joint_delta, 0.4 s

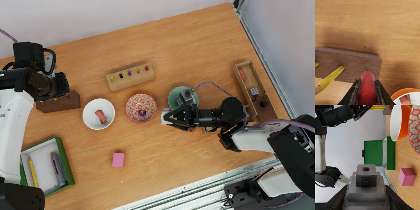R joints 15 100 23 76 -60 89, 288 -77 149, 26 96 -1, -2 -1 -100, 36. L joints -9 124 115 -61 -4 -10, 498 234 132, 35 2 -94, 1 -100 -2, 16. Camera 153 -3 759, 29 -9 -95, -29 -96 0

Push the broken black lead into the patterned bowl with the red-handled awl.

R500500500500500500489 L502511476550500507484
